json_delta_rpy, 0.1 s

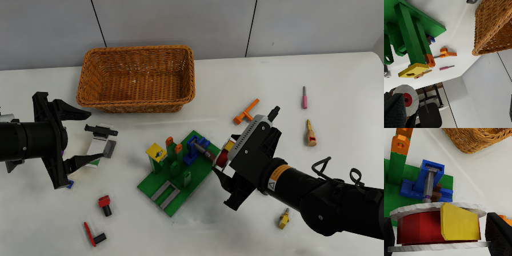R 261 -79 138, 67 48 -56, 72 -59 36, 68. L 291 181 198, 39 -64 -66, 92 25 30, 76. Camera -1 15 684, 52 -4 -85, -9 -100 0

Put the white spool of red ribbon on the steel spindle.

{"right": {"position": {"x": 0.3, "y": 0.2, "z": -7.2}, "rotation": {"roll": -0.4, "pitch": 0.8, "yaw": -0.9}, "grip": 0.28}, "left": {"position": {"x": -0.6, "y": -0.5, "z": 0.0}}}
